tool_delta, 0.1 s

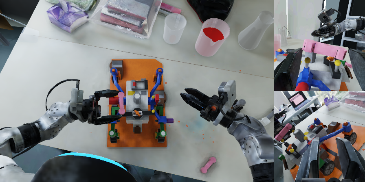R 136 520 204, -78 13 61, 60 45 66, 20. L -52 526 174, 96 -25 8, 6 -8 -100, 61. Camera 682, 0 93 37, 100 0 0

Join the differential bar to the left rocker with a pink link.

R500500500500500500501 L497500499499501500485
